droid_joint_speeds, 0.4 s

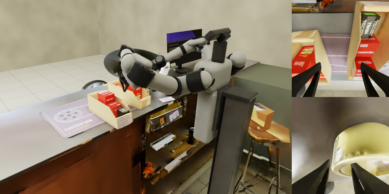R joints 48 166 71 -104 3 -12 -50, 542 -107 39, 39 -11 -91, 28 96 1, 39. L joints 24 116 66 -131 6 -52 -68, 386 192 175, 28 -2 -96, 5 100 -1, 73. Camera -430 939 615, 62 -67 -41, -73 -68 0

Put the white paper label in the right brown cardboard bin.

[-0.13, -0.31, 0.14, -0.24, 0.52, 0.32, -0.33, 0.48, -0.14, -0.64, -0.01, 0.05, 0.11, -0.53, -0.46, 0.00]
